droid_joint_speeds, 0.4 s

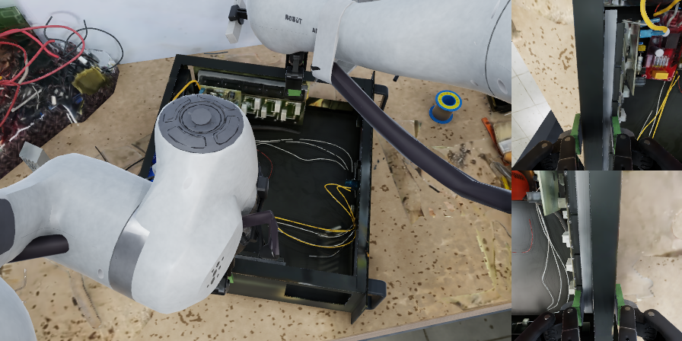R joints 7 51 12 -66 -11 116 -52, 738 -144 106, -1 -1 -100, 95 -31 0, 37. L joints -22 9 -13 -133 2 141 -108, 423 32 116, -2 1 -100, 95 -30 -2, 34. Camera 204 30 771, 48 -9 -87, -19 -98 0

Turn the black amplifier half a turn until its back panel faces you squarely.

[0.01, 0.01, 0.00, 0.02, 0.00, -0.01, -0.03, 1.00, -0.01, 0.00, -0.01, 0.00, 0.00, 0.00, -0.05, 1.00]
